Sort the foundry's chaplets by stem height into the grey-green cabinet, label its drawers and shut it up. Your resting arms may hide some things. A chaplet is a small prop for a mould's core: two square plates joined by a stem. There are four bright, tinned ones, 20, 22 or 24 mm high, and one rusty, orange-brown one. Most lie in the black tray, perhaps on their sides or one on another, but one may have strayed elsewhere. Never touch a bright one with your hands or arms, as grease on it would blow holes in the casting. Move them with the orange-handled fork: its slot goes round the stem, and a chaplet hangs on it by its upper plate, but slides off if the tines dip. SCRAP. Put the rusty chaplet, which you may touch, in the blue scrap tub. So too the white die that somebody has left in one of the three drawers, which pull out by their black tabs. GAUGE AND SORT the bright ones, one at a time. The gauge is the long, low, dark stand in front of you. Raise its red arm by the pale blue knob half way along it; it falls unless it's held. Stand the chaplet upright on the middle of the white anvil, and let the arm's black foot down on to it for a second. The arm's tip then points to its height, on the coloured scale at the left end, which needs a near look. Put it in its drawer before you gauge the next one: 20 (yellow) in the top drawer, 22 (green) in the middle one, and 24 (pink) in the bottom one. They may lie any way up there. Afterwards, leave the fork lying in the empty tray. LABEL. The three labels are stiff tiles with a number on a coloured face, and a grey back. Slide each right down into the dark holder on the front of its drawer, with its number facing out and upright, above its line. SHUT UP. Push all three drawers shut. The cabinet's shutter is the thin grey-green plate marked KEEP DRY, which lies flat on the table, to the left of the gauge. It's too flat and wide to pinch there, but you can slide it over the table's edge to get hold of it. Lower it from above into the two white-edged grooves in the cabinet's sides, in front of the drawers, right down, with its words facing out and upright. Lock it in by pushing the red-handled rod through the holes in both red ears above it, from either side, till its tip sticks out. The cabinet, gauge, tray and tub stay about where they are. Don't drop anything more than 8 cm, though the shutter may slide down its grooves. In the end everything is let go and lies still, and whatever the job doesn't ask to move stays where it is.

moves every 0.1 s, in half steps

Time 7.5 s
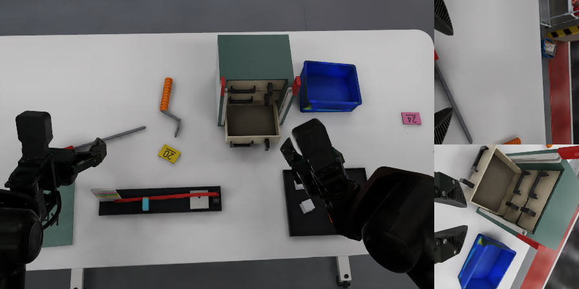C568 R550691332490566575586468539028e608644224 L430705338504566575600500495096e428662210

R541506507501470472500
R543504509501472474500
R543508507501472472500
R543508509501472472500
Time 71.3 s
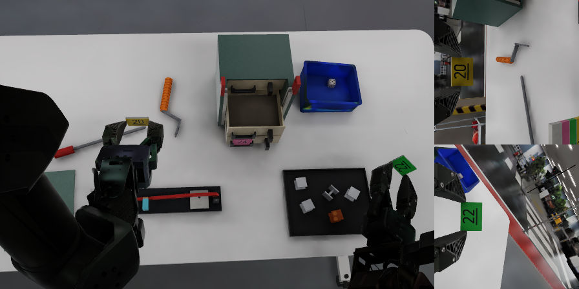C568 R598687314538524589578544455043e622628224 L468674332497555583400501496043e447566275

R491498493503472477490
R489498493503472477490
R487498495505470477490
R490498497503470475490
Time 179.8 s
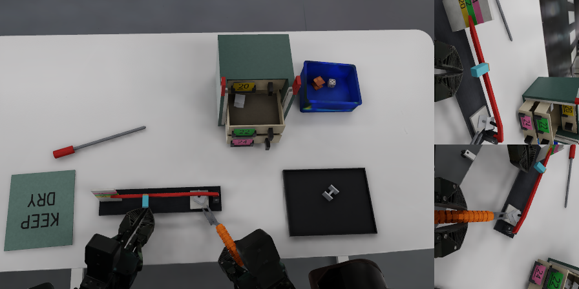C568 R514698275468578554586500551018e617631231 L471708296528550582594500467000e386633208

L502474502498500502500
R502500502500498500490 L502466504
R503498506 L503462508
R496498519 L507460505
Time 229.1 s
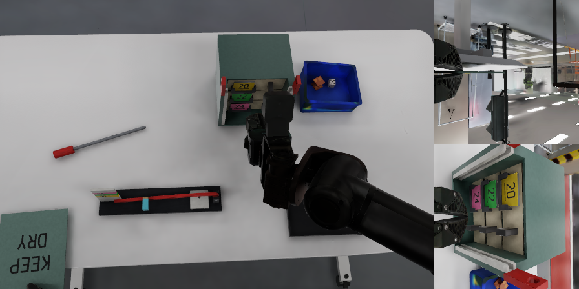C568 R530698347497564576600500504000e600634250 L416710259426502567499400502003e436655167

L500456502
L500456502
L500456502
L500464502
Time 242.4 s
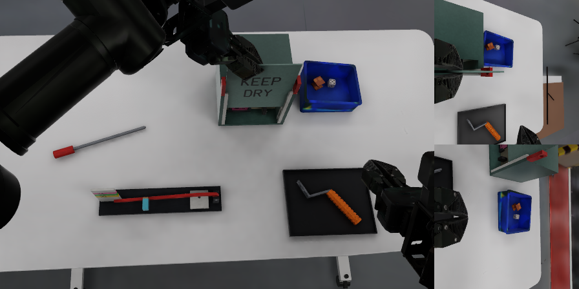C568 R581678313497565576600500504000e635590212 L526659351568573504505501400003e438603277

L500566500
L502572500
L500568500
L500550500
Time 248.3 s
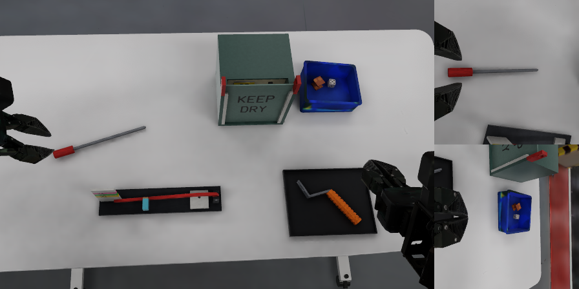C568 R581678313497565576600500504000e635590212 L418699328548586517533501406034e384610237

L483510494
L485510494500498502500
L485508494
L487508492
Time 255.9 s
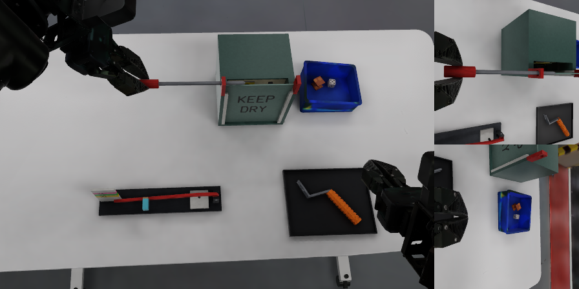C568 R581678313497565576600500504000e635590212 L472670349551586502505500400017e411605267

L548500500
L555502503
L551500502
L534500500
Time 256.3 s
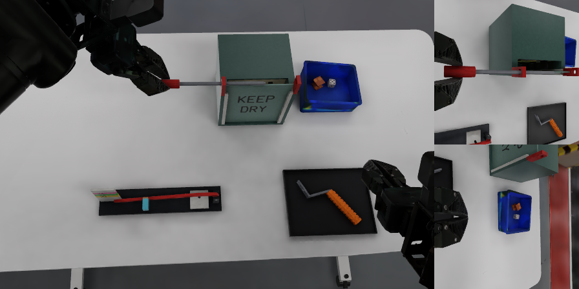C568 R581678313497565576600500504000e635590212 L481670349551586502504500400017e416605270

L532502502
L536502500
L528502501
L520500502
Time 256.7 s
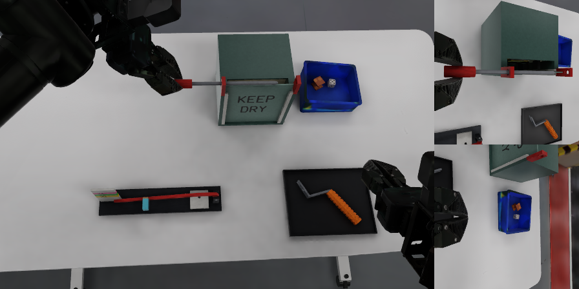C568 R581678313497565576600500504000e635590212 L488670349551586502505500400017e420605271

L512500501
L510502501
L512502501
L514502500
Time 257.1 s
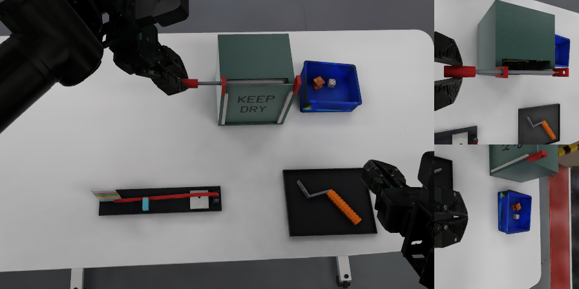C568 R581678313497565576600500504000e635590212 L491670350551586502505500400017e421605272

L514502500
L512502501
L506500499
hold
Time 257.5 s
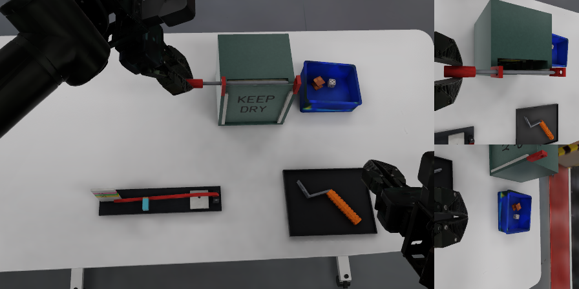C568 R581678313497565576600500504000e635590212 L493670350551586502505500400017e423605273

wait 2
L506502499
L512500499
L518500500
L518500500
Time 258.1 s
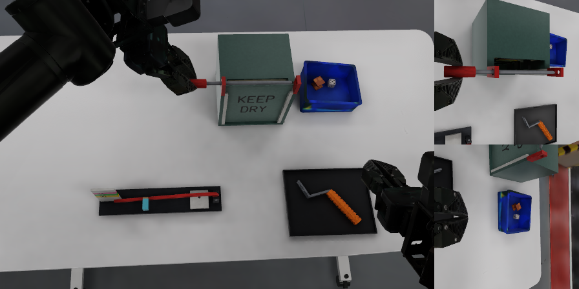C568 R581678313497565576600500504000e635590212 L495670350551586502505500400017e424605273

L518502500
L516500500
L518500502
L518500502
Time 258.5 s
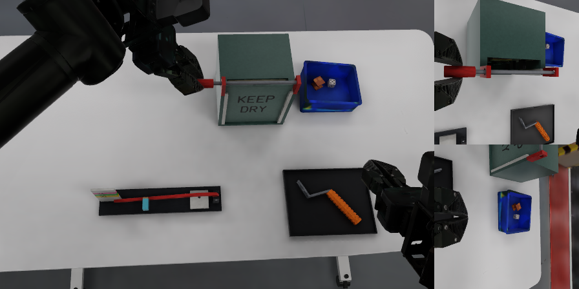C568 R581678313497565576600500504000e635590212 L499670350551586502505500400017e427605274

L520500502
L520500502
L512500501500498500519
L504500500500498500519
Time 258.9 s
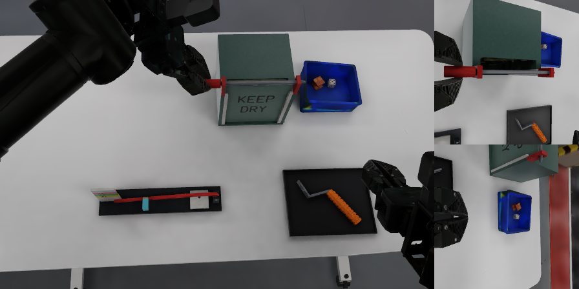C568 R581678313497565576600500504000e635590212 L502670350551586502505500400023e429605275

L500500500500500500516
L500500500500500500507
hold
hold
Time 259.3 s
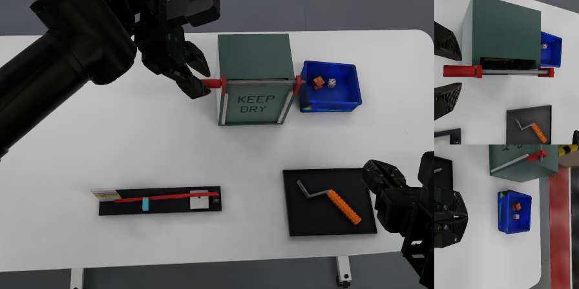C568 R581678313497565576600500504000e635590212 L502670350551586502505500400034e429605275

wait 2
R500500500500500500534
R500500498500500500534
R500500498500500500528
R500500500500500500512
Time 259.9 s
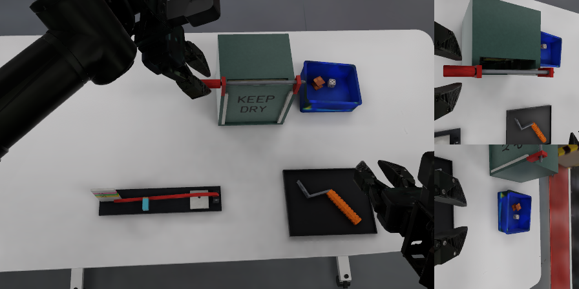C568 R580678313497565576600500504032e635590212 L502670350551586502505500400034e429605275

hold
hold
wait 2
L488472499
L476446499
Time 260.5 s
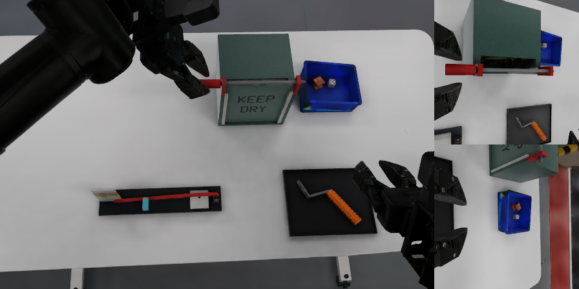C568 R580678313497565576600500504034e635590212 L500667349550586502505499400034e428604274

L468428504
L482454502
L475462493
L461458478
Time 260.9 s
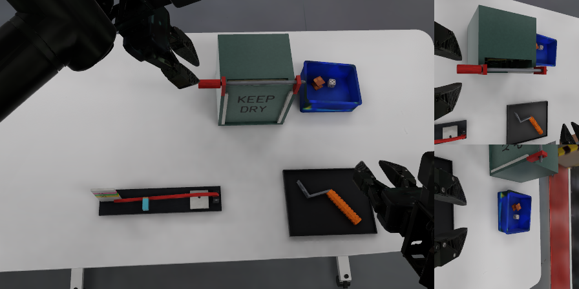C568 R580678313497565576600500504034e635590212 L496659349551586502505499400034e423600274

L467464490
L466492484
L452516468
L435524463
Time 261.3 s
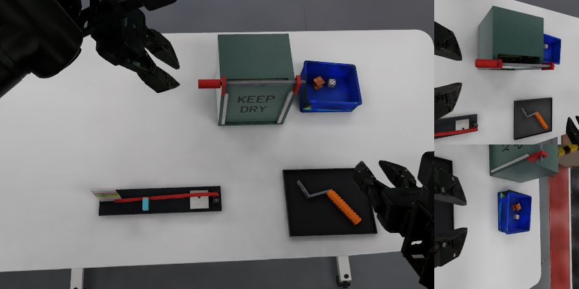C568 R580678313497565576600500504034e635590212 L486657344550586503506500400034e413599269

L463514476
L465514476
L454516469
L435524465
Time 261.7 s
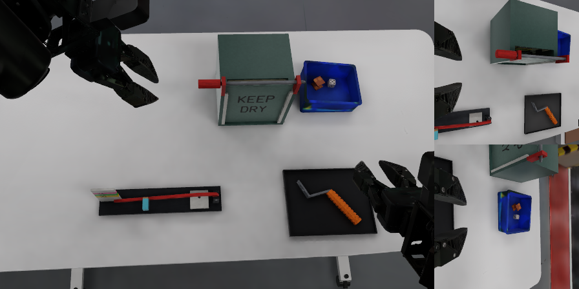C568 R580678313497565576600500504034e635590212 L476660338550586503506500400034e404601263

L463514476
L465514474e470516471
L454516467e461516462
L437524463
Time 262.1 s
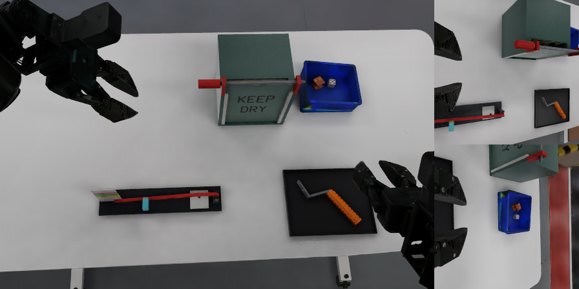C568 R580678313497565576600500504034e635590212 L467663333550586503505500400034e396604256

L463516476
L465514476
L454516469
L435524463
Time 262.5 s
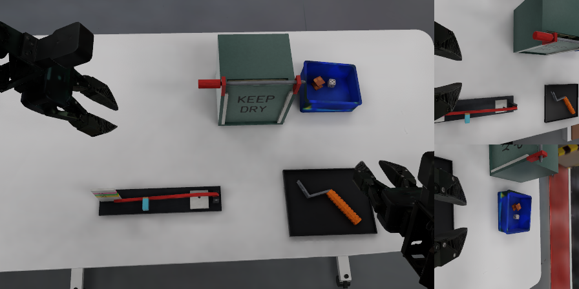C568 R580678313497565576600500504034e635590212 L459666328551586503505500400034e390604250

L461516476
L463514476
L454516467
L435524463
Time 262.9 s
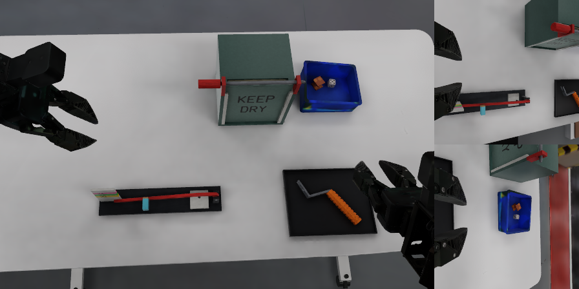C568 R580678313497565576600500504034e635590212 L448670322551586503505500400034e384604241

L461516476
L463516474
L454520467
L439524465
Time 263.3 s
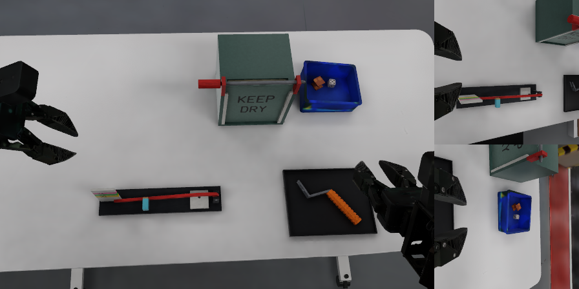C568 R580678313497565576600500504034e635590212 L439673316551586503505500400034e380602234

L461518475
L467514478
L471514479
L469514480
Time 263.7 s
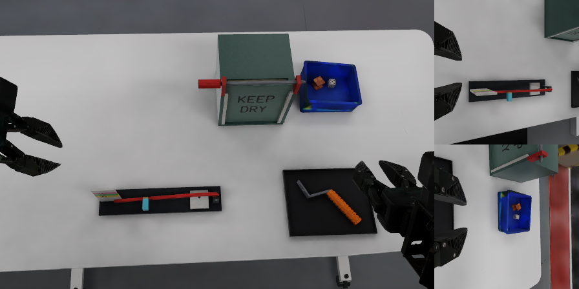C568 R580678313497565576600500504034e635590212 L433676312551586503505500400034e378601229

L476512483
L478510486
L483508490
L487506492
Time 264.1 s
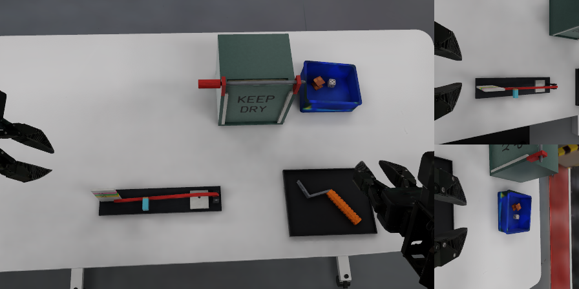C568 R580678313497565576600500504034e635590212 L429677310551586503505500400034e377601227

L487506490
L487508490
L485508490
L491506493
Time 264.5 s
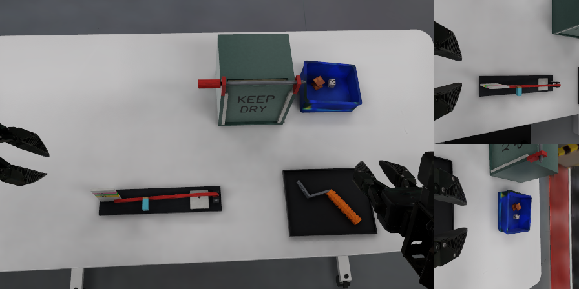C568 R580678313497565576600500504034e635590212 L427678309551586503505500400034e376600225

L496502497
hold
hold
hold
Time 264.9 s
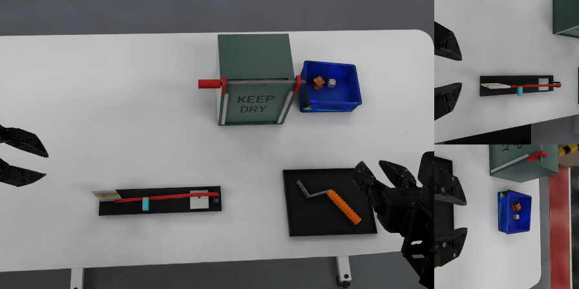C568 R580678313497565576600500504034e635590212 L426678309550586503505500400034e376600225

hold
hold
hold
hold
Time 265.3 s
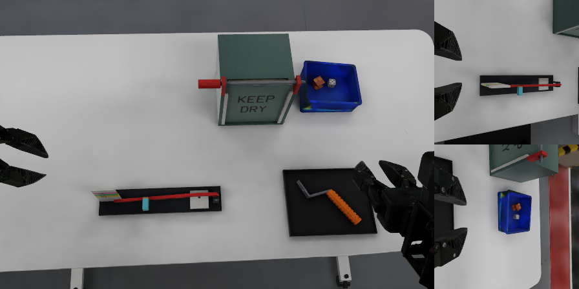C568 R580678313497565576600500504034e635590212 L426678308551586502505500400034e376600225

hold
hold
hold
hold
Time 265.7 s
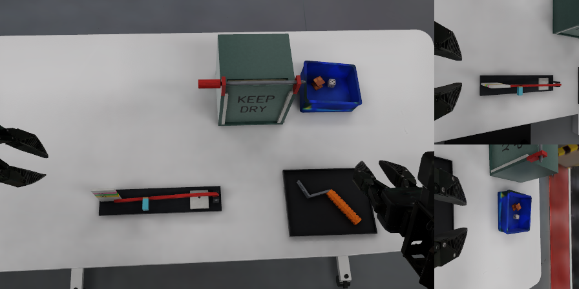C568 R580678313497565576600500504034e635590212 L426678308551586502505500400034e376600225

done
